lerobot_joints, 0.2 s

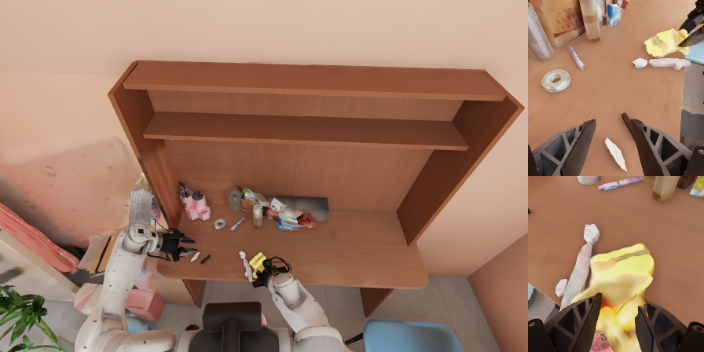R joints -96 -59 64 -126 42 58 -24, 379 -71 32, 61 33 -72, 45 -89 -2, 26. L joints 63 -40 -71 -81 -11 20 -76, 467 229 97, 23 -71 -67, -95 -31 0, 36. Camera -119 -59 1170, 68 -2 -73, -2 -100 1
{"right_j1.pos": -95.7, "right_j2.pos": -59.4, "right_j3.pos": 63.6, "right_j4.pos": -126.4, "right_j5.pos": 41.6, "right_j6.pos": 57.6, "right_j7.pos": -23.8, "right_grip.pos": 32, "left_j1.pos": 62.8, "left_j2.pos": -40.1, "left_j3.pos": -71.4, "left_j4.pos": -80.9, "left_j5.pos": -10.9, "left_j6.pos": 19.6, "left_j7.pos": -76.4, "left_grip.pos": 45}

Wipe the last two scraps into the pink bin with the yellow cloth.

{"right_j1.pos": -89.1, "right_j2.pos": -50.9, "right_j3.pos": 59.0, "right_j4.pos": -124.1, "right_j5.pos": 43.6, "right_j6.pos": 53.9, "right_j7.pos": -16.4, "right_grip.pos": 0, "left_j1.pos": 62.8, "left_j2.pos": -40.1, "left_j3.pos": -71.4, "left_j4.pos": -80.9, "left_j5.pos": -10.9, "left_j6.pos": 19.6, "left_j7.pos": -76.4, "left_grip.pos": 44}
